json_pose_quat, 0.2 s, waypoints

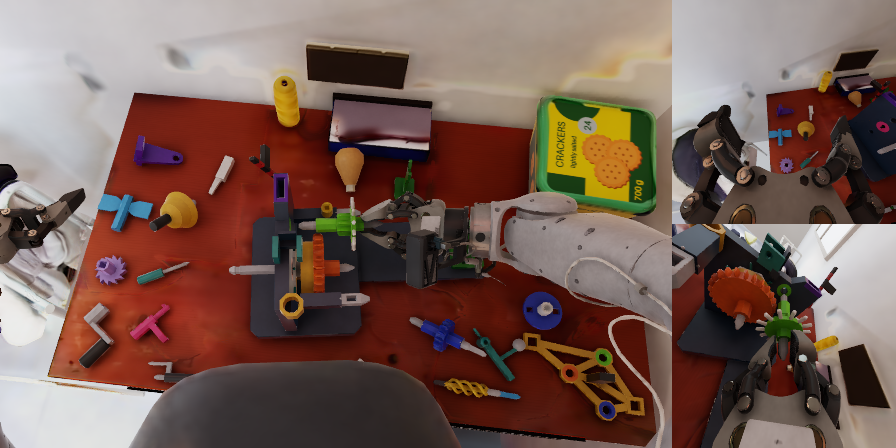R 439 -69 165, 14 97 -21, 80 1 60, 18. L 452 348 294, 93 -24 -27, -26 -97 -3, 121. Camera 167 -24 852, 37 0 -93, 0 -100 0
{"right": {"position": [0.439, -0.069, 0.165], "rotation": [0.237, -0.390, -0.672, -0.584], "gripper": 0.018}, "left": {"position": [0.452, 0.348, 0.294], "rotation": [0.068, 0.788, -0.113, 0.602], "gripper": 0.121}}

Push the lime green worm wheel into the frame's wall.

{"right": {"position": [0.439, -0.066, 0.165], "rotation": [0.236, -0.389, -0.673, -0.584], "gripper": 0.000}}
